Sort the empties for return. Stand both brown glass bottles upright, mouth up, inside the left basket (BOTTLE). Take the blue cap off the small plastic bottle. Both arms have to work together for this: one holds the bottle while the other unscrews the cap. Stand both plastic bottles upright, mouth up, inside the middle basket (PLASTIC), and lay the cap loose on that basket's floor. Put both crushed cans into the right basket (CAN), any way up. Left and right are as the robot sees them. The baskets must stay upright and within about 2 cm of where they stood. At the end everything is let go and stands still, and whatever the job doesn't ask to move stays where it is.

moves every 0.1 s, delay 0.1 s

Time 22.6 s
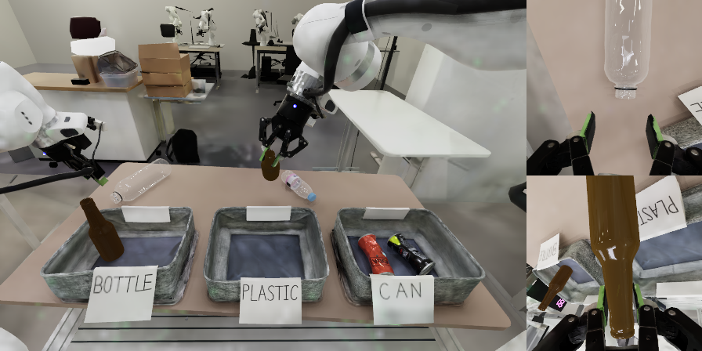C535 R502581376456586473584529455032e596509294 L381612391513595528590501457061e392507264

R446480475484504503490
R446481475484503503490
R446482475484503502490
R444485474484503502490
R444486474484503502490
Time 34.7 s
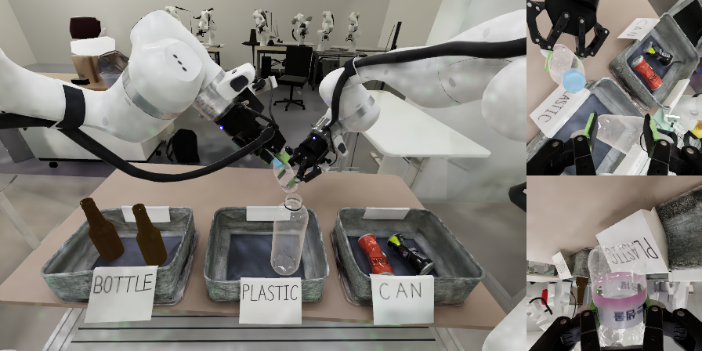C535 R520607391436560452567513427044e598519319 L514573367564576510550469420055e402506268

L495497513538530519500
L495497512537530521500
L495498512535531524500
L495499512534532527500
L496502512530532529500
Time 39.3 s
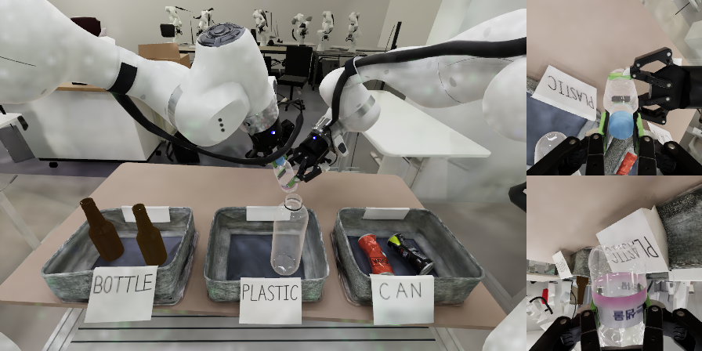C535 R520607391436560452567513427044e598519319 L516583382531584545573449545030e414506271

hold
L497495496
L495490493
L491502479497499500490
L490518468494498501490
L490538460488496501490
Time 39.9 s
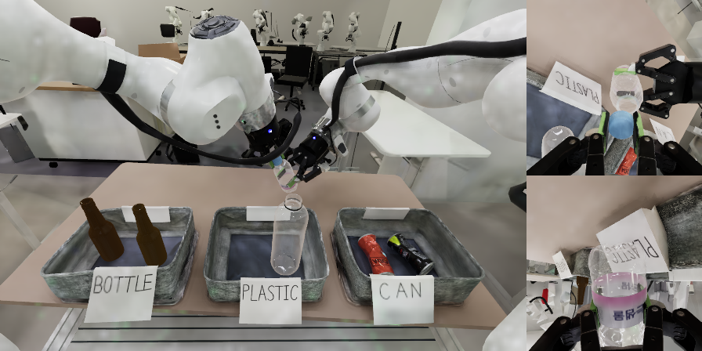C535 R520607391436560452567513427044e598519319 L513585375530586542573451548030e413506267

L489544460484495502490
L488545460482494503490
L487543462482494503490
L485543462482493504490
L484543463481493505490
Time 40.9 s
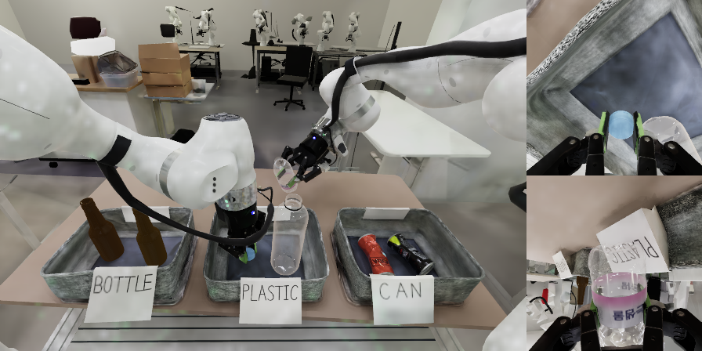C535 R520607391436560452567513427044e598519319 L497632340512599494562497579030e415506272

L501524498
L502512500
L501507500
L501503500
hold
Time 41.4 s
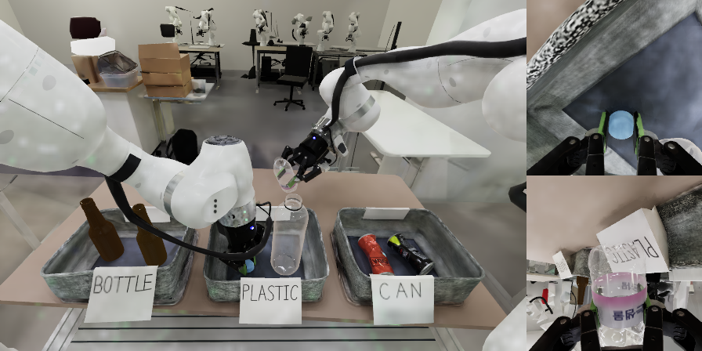C535 R520607391436560452567513427044e598519319 L497639339512599494562497579030e417507278

hold
hold
hold
L501500500500500500514
L501500500500500500514
L500500500500500500514
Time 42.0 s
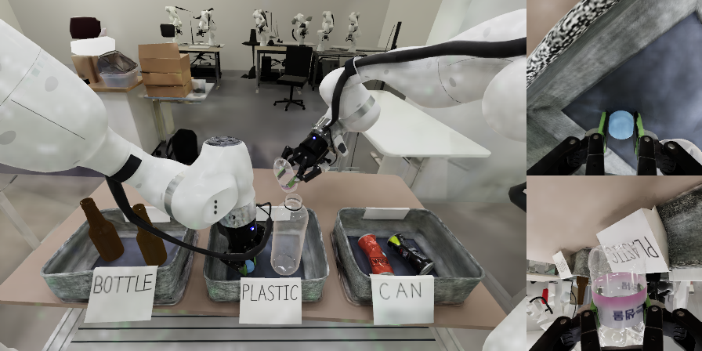C535 R520607391436560452567513427044e598519319 L498639339512599494562497579035e417507278

L500500500500500500508
L500493500
L499487500
L500469505501501500500
L502457510501502499500
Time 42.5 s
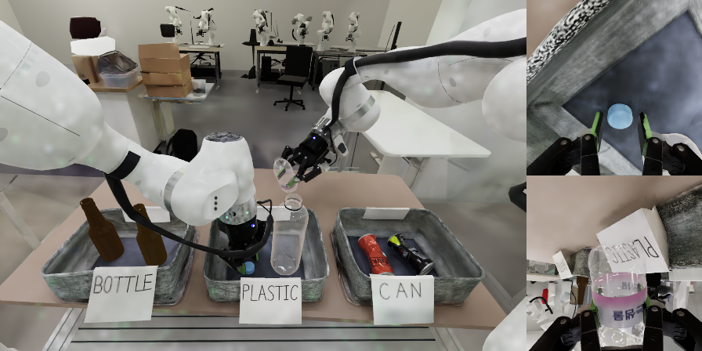C535 R520607391436560452567513427044e598519319 L498634340513599495562496578043e416507275

L509451525509511497500
L515454536517519495500
L517458540522522496505
L516457538522523497505
L513452537522521499509
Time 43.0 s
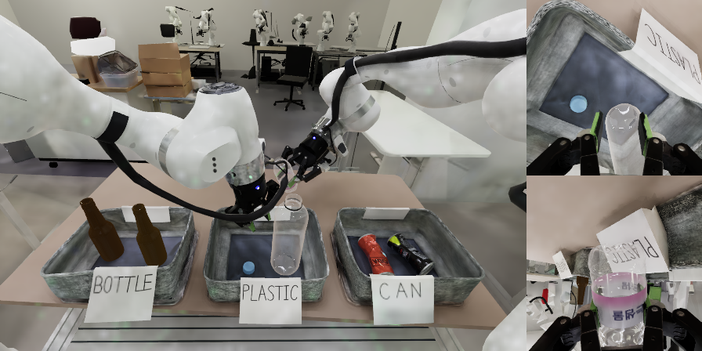C535 R520607391436560452567513427044e598519319 L506608358522596520583471548048e412506268

L511451535521520499505
L510449535521518501500
L510448535520517502500
L510463533513511503500
L511480530506505501500
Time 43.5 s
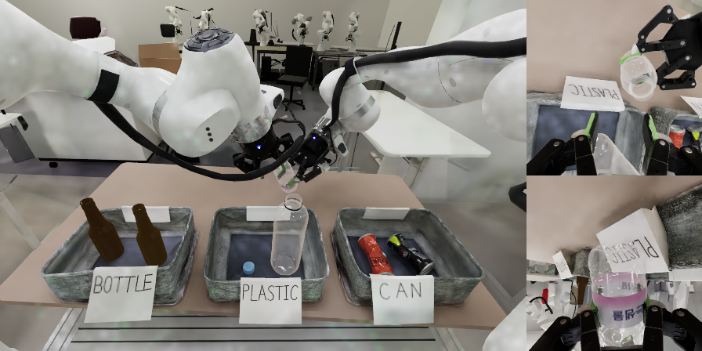C535 R520607391436560452567513427044e598519319 L513582376531584544592462508053e412506268

L511504523
L509515517
L505514507
L502506504
L500500501501499501460
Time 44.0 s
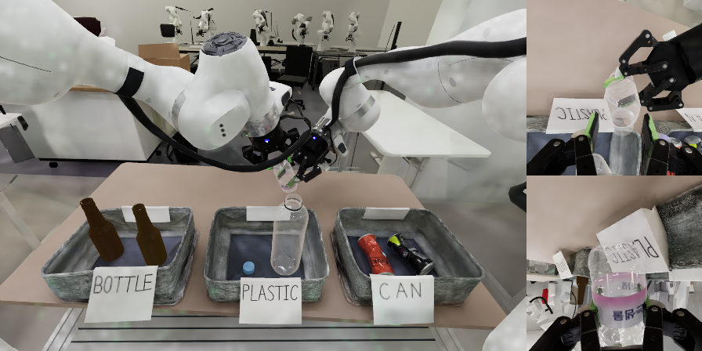C535 R520607391436560452567513427044e598519319 L517586384532584544592462505053e415506275

L500499500500499501460
L499499500500500500460
L499499501500500500460
L499500501500500500467
L499500500500500500475
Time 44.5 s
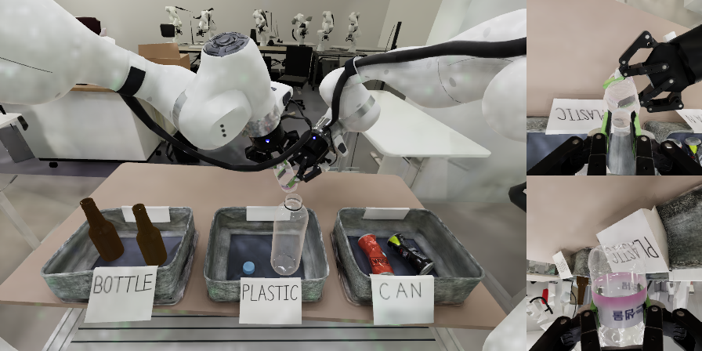C535 R520607391436560452567513427044e598519319 L517586384531584545593463506025e415506275

L499500500500500500475
L499500500500500500475
R500500500500500500532
R500500500500500500532
R500500500500500500532
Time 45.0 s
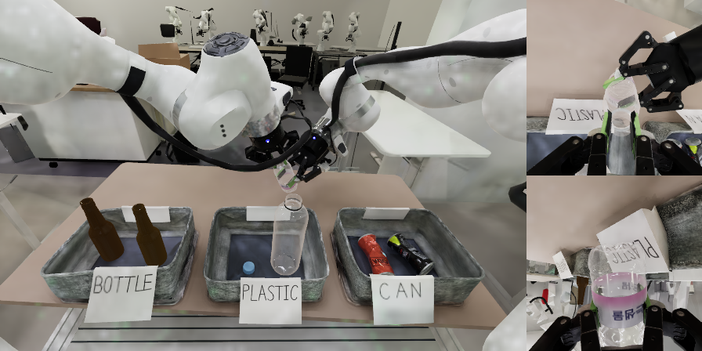C535 R520607391436560452567513427052e598519319 L517586384531584545593463506025e415506275

R501500500500500500525
R505496503500500500515
R509492506500500500506
R519482513
R527476517
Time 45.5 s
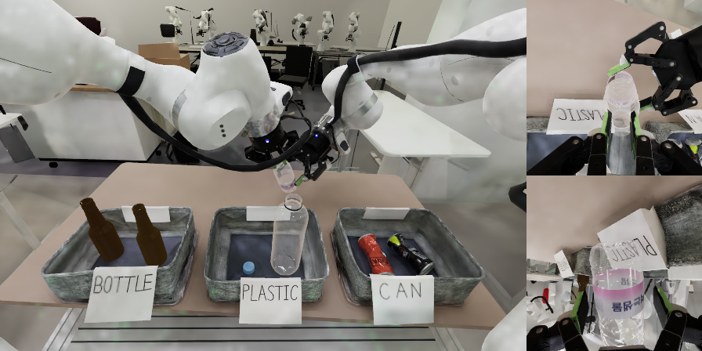C535 R524604394436560452567514427077e600519319 L517586384531584545593463506025e415506274

R538470520 L498494497
R543468520 L496488494
R543468520 L488477483496500503490
R540469520 L482471475492500506490
R524482513 L475471466484501511490
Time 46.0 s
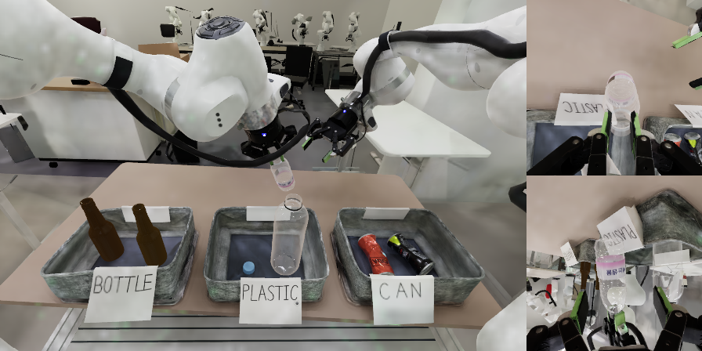C535 R546587404436560452567514427077e604520321 L512578378528587541594467508025e413506271

R509493506 L470477462478501515490
R498501500 L469492462475500516490
L470502465477500515490
L479533474484501511490
L486551484490500507490
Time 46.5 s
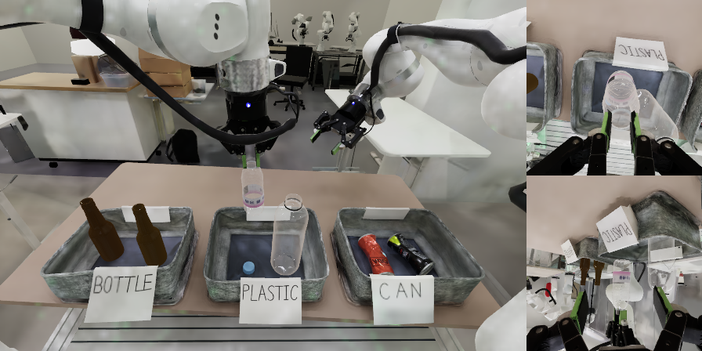C535 R548585406436560452567513427077e606521323 L497577359503600504599497514025e411506269

L493559493496500503490
L498552498
L501535501
L500526500
L501513501
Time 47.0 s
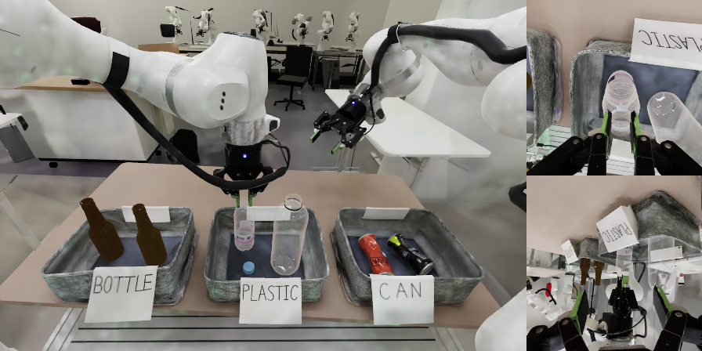C535 R548585406436560452567513427077e606521323 L495601356500600500599500514025e413506272

L500508501
L501503501
hold
hold
hold
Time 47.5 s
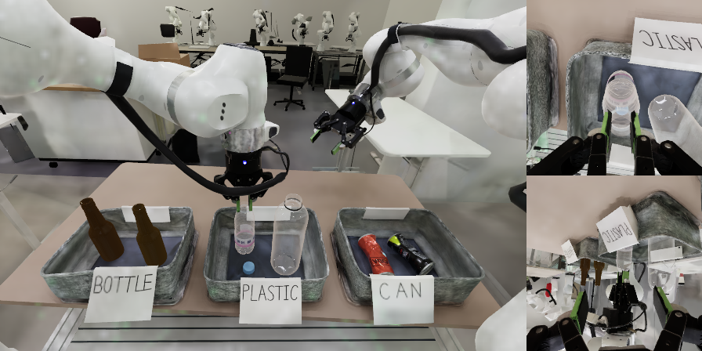C535 R548585406436560452567513427077e606521323 L495603356500600500599500514025e413506273

L500500501500500501525
L500500501500500500525
L500500500500500500525
L500499500500500500518
L500493500500500500509
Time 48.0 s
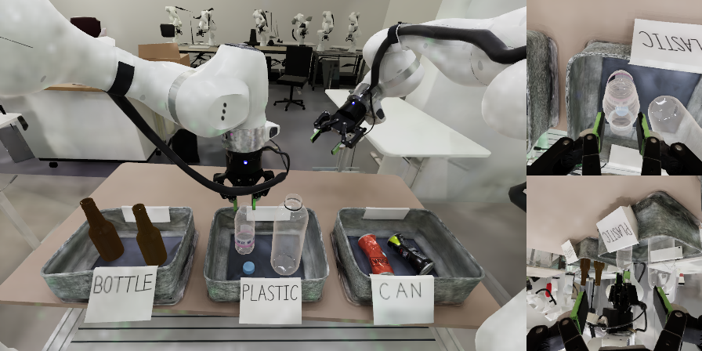C535 R548585406436560452567513427077e606521323 L495603357500600500599500514048e413506273

L500486500
L499468499
L499455499
L499446498
L499448499
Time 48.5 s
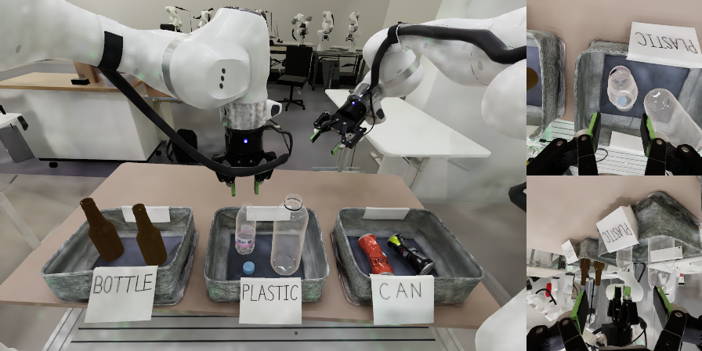C535 R548585406436560452567513427077e606521323 L495585357500600501599500514049e412506271

L499467499
L499482499
L499497500
hold
hold
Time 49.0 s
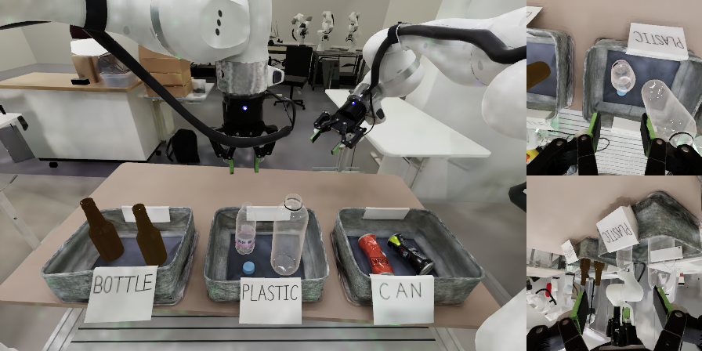C535 R548585406436560452567513427077e606521323 L495575357500600501599500514049e411506270

hold
hold
hold
hold
hold
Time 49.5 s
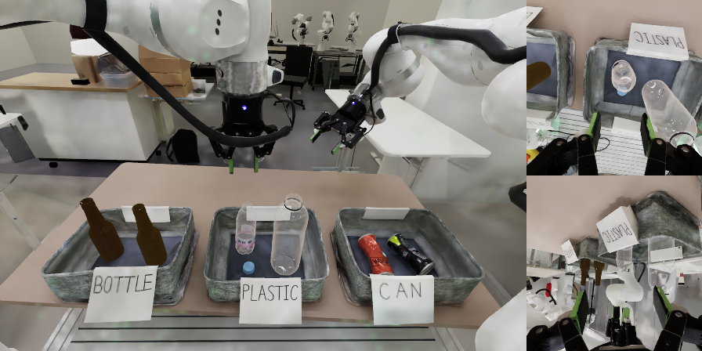C535 R548585406436560452567513427077e606521323 L495576357500600500599500514049e411506270

hold
hold
hold
hold
hold
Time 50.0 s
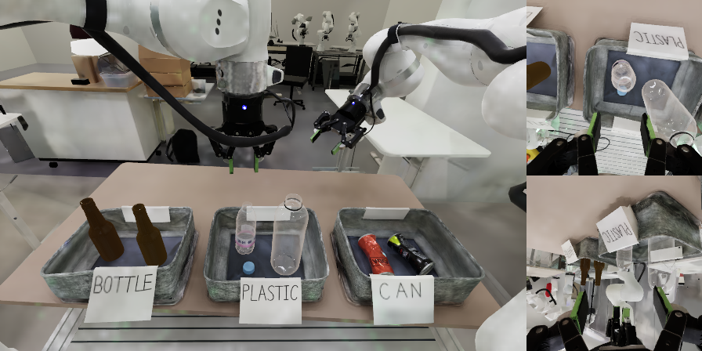C535 R548585406436560452567513427077e606521323 L495575357500600500599500514049e411506270

hold
hold
hold
hold
hold
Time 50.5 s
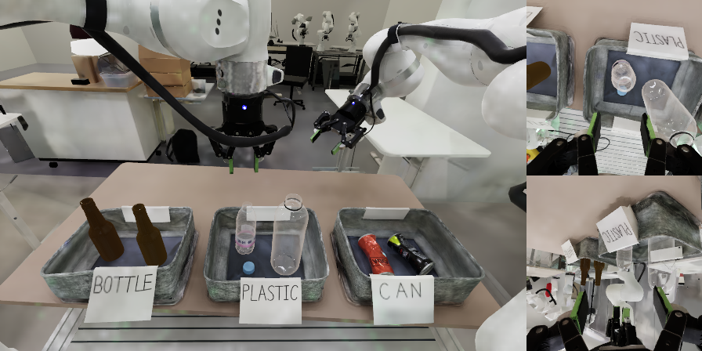C535 R548585406436560452567513427077e606521323 L495575357500600500599500514049e411506270

done
